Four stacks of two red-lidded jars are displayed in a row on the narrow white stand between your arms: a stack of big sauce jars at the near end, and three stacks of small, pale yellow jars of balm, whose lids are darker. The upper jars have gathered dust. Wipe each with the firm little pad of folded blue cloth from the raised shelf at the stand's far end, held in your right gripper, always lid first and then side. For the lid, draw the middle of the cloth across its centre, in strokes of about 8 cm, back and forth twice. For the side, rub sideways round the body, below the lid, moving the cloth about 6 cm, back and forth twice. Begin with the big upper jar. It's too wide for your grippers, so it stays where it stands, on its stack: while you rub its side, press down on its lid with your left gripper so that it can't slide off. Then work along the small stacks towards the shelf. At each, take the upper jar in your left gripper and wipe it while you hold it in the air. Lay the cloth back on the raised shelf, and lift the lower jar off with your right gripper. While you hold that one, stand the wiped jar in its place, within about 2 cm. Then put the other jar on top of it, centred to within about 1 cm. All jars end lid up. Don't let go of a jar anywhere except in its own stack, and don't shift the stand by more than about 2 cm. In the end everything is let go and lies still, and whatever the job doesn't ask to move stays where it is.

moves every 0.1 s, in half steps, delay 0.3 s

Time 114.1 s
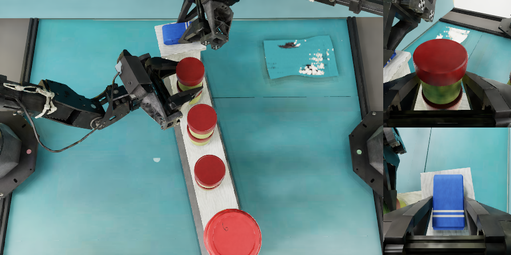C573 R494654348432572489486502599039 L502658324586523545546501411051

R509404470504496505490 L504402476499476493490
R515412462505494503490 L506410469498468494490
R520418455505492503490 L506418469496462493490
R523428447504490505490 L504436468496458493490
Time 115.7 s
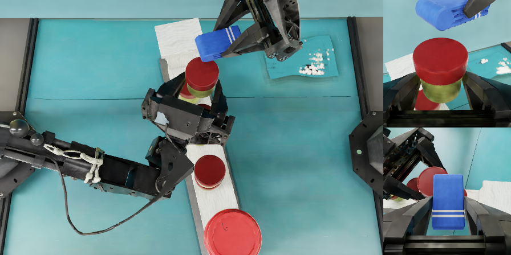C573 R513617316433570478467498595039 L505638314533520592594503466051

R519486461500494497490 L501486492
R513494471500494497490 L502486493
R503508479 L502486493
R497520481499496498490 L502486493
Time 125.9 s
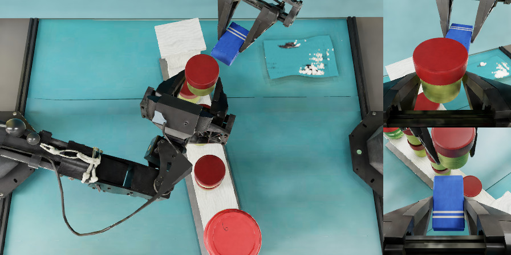C573 R517633326463571440415500553039 L505635314534519592594501465051

R502498496 L502508499
R503496497 L502506499
R504496499 L500506500
R504494499 L500506500
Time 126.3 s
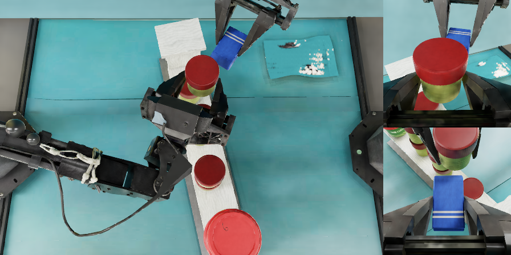C573 R517634325464571439413500550039 L506635313534519592594501465051

R504496499 L500506500
R504496499 L500506500
R504494499 L500506500
R504494499 L500506500
R504494499 L500506500
R504494499 L500504500
R502494499 L500504500
R503496500 L500504500
R502494499 L500504500
R502494499 L500504500
R500492482 L500504500
R498490463
R495488450
R495490447
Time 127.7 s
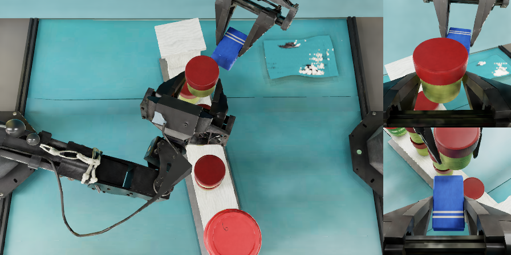C573 R517634325465571439413500550039 L505636313534519592594501465051

R487492472
R475492489 L501502504
R456492503 L499502508
R442494512 L501500507
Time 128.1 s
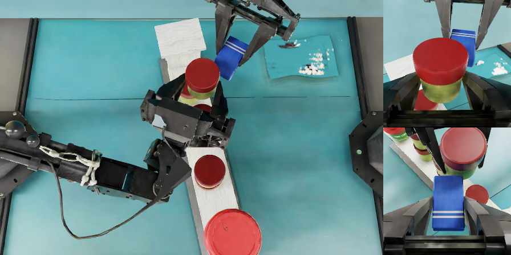C573 R517633320464572440414499550039 L506636312535519592593501464051

R433496507 L499498508
R430496501 L499498508
R438494484 L502498509
R447494471 L499498508
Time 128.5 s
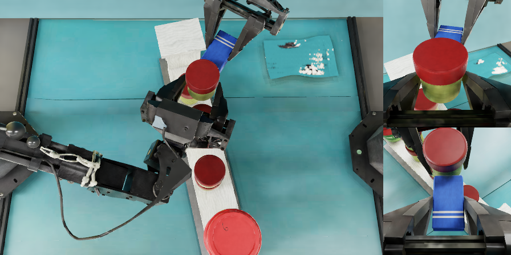C573 R510632324464572440414499551039 L506636312535520592593501464051

R477494475 L499496508
R503494485 L499496511
R527496483 L497496513
R549494480 L497496513
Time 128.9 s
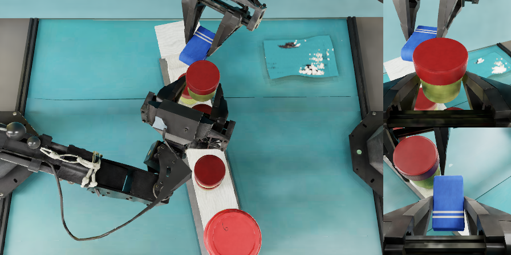C573 R503632324464572440414499551039 L506636311536520591593501463051

R561492470 L496494517
R559490459 L495496519500494500490
R547492456 L494496518
R536492459 L496496517
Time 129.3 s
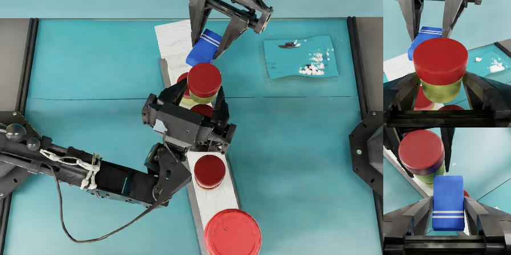C573 R509633323464572440414500551039 L506637311537520591593501462051

R508494478 L497496515
R485494492 L497494515
R463496505 L497494515
R446496513 L497496515
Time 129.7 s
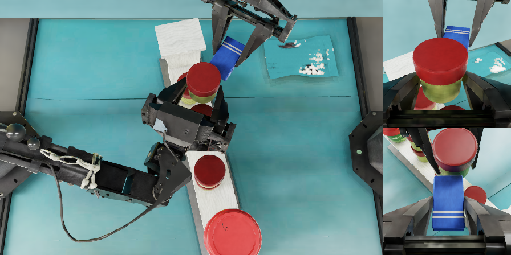C573 R516633319464572440414499551039 L506637311536520591593501463051

R435496510 L499496511
R430496503 L500494510
R438494484 L502494509
R449494470 L501494507
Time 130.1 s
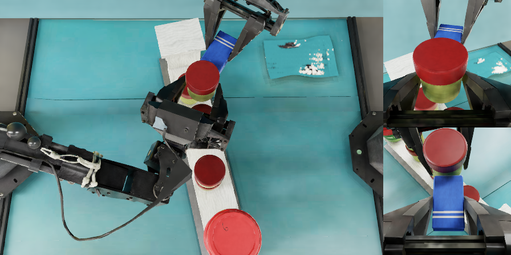C573 R509633324464572440414499551039 L505637312535520592593502464051

R477494475 L501494507
R500494482 L501494507
R526496478 L501494507
R546496474 L499494508
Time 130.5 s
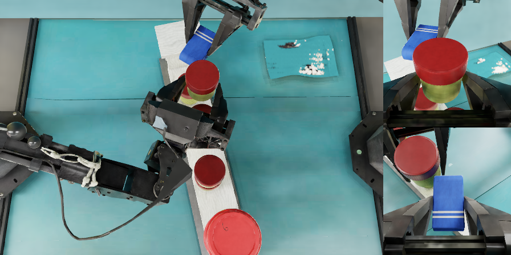C573 R503632325463572441414499552039 L506637312535520592593501464051

R556490464 L499494511
R558488454 L499494514
R545490455 L499494514
R536494459 L499494514
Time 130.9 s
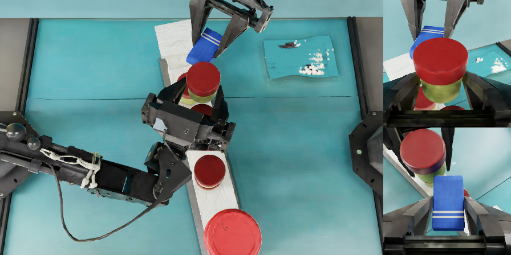C573 R510633323464572440414500551039 L506637311536520591593501463051

R518496500498500501490 L499494514
R505496537498502501490 L499494514
R499498545 L497494513
R478506549498520501490 L487496500502508499490
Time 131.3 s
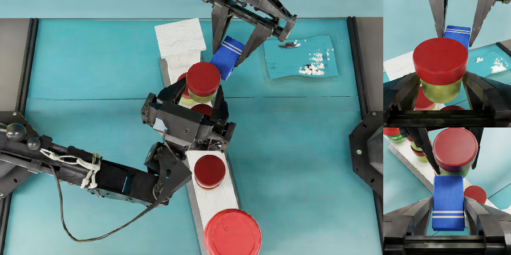C573 R516633320464572440414499551039 L506637311536520591593501463051

R461512553498534501490 L477500488502518499490
R445514553498542501490 L453500487499532498490
R441516551500546500490 L436500488497540497490
R440516550500548500490 L427502488497546497490
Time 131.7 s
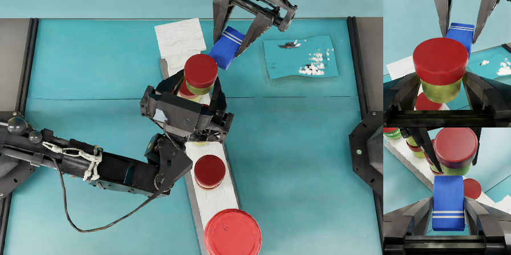C573 R514634327459571443418499558039 L504638315536519591593503463051

R440516550501546502490 L426508489499546498490
R440518547501544502490 L429516489500548500490
R439518543501544502490 L431526492500548500490
R445526540501546502490 L455550490500546500490
